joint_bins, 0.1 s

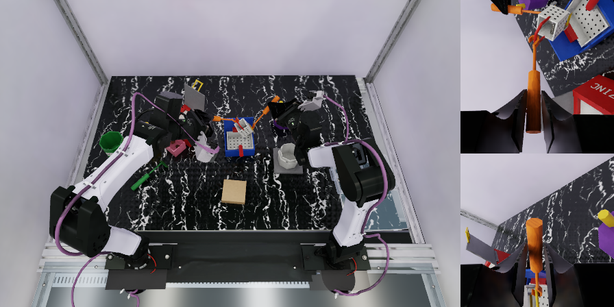R joints 16 107 47 59 -3 48, 481 -128 164, 94 33 -2, 21 -65 -73, 16. L joints -24 81 67 -26 29 108, 363 84 235, 42 -72 -55, -33 45 -83, 16. Camera -176 11 952, 51 1 -86, 0 -100 -1

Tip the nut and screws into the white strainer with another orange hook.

126 128 129 127 126 128 0 128 128 126 130 128 128 0
